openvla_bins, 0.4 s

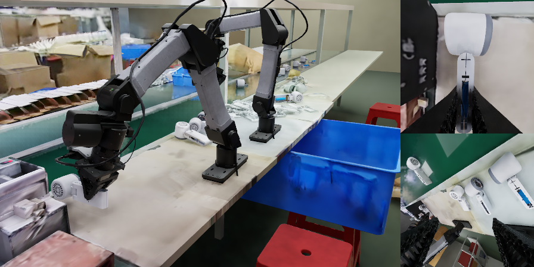R 14 -186 1392, -27 96 -9, 78 28 56, 94. L -257 143 830, -38 85 38, 47 -17 86, 20. Camera 460, 0 -95 -33

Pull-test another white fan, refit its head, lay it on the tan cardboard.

128 128 129 128 128 129 255 128 129 128 128 128 128 0
